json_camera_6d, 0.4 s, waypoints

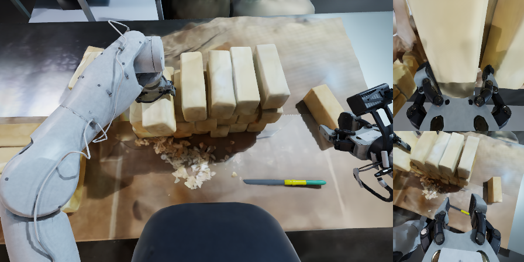R 320 -14 526, -29 -42 86, 92 -36 14, 48. L -132 -121 739, -3 19 98, 100 -8 4, 105. Camera 922, 0 -39 -92
{"right": {"position": [0.320, -0.014, 0.526], "rotation": [-0.245, -0.837, -0.490, 0.924, -0.355, 0.144], "gripper": 0.048}, "left": {"position": [-0.132, -0.121, 0.739], "rotation": [-0.090, -0.978, 0.185, 0.996, -0.084, 0.044], "gripper": 0.105}}

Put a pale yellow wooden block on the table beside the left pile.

{"right": {"position": [0.321, -0.014, 0.526], "rotation": [-0.246, -0.837, -0.489, 0.924, -0.355, 0.144], "gripper": 0.048}, "left": {"position": [-0.221, -0.006, 0.687], "rotation": [-0.058, -0.980, 0.191, 0.998, -0.054, 0.022], "gripper": 0.100}}
